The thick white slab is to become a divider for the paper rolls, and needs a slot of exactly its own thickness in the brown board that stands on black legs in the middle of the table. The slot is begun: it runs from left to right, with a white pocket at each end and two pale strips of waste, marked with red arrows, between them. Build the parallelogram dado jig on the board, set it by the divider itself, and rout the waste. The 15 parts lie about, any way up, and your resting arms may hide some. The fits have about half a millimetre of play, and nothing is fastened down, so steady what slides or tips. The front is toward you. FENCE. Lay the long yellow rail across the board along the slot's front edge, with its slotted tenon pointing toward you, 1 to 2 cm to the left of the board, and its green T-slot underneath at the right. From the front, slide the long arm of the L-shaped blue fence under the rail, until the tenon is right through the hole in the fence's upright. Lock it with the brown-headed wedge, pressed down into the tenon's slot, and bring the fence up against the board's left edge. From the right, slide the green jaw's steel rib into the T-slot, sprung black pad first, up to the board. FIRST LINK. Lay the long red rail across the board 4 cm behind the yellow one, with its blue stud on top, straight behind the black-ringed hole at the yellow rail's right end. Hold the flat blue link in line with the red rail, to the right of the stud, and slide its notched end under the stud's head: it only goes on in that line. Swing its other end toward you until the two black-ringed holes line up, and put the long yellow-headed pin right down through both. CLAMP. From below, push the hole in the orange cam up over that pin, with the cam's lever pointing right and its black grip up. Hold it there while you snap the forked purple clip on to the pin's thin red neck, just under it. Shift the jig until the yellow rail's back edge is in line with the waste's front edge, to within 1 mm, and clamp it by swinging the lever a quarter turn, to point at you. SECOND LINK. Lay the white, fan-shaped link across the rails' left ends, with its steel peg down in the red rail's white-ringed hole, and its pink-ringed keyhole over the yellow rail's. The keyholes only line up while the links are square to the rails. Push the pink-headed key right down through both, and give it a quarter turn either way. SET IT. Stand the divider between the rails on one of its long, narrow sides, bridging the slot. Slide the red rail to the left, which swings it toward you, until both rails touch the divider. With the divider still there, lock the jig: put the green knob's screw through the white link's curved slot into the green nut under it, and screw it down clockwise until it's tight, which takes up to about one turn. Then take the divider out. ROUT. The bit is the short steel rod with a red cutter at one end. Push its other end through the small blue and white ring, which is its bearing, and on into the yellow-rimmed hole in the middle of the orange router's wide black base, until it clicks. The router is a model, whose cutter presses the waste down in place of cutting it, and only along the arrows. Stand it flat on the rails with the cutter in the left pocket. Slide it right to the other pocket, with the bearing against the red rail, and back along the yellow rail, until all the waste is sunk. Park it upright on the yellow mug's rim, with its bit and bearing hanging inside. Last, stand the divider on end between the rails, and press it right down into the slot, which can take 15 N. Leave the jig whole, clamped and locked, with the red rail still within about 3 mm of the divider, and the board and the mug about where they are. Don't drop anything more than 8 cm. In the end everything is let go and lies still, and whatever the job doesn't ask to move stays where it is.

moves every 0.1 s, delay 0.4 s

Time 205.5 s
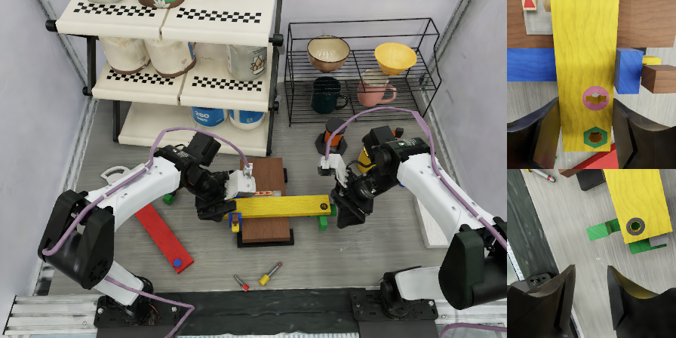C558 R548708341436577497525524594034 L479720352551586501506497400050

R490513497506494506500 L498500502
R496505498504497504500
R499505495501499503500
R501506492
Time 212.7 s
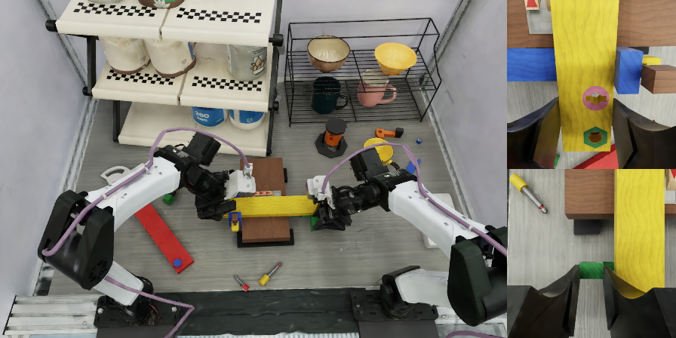C558 R535716342420561500498497600024 L479720353550586502505499400050

R496499500
R492499499500500501500
R488499499
R486499499
R489499500
R490499500
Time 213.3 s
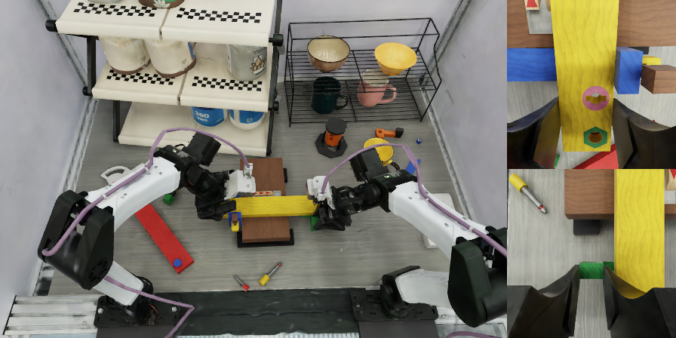C558 R534716342420561500498497600024 L479720353550586502505499400050

R490499500
R490499500
R490499500
R490499500
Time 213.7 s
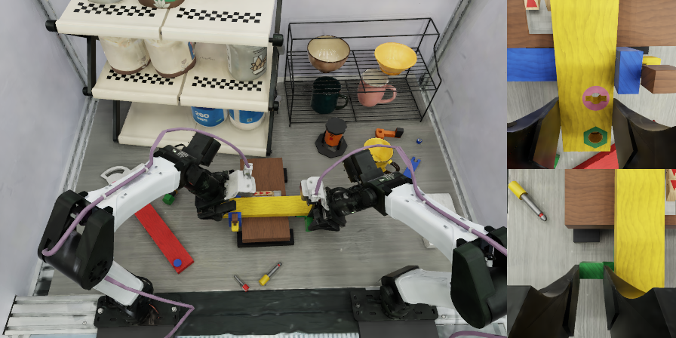C558 R531717342421561500498496600024 L479720353550587502505499400050

R490499500
R489498500
R489498500
R489498500499499503500
